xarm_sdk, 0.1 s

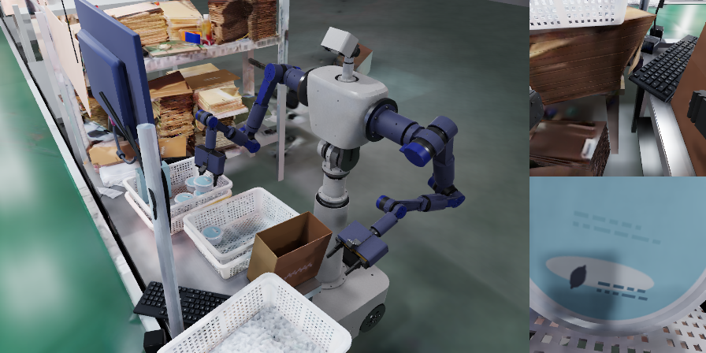R 470 -338 157, 17 3 -98, 31 -95 3, 82. L 374 421 227, 94 -2 -35, -2 -100 0, 82. Camera 1080 1033 1188, -46 -68 -56, -83 56 0
right.set_servo_cartesian([469.9, -337.9, 156.6, 178.3, -10.0, 18.3])
right.set_gripper_position(850)
left.set_servo_cartesian([374.4, 420.9, 227.2, 179.5, -69.5, -0.3])
left.set_gripper_position(849)

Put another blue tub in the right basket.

right.set_servo_cartesian([469.8, -341.6, 134.6, 178.2, -9.8, 18.2])
right.set_gripper_position(680)
left.set_servo_cartesian([374.3, 419.0, 228.8, 179.2, -69.7, -0.1])
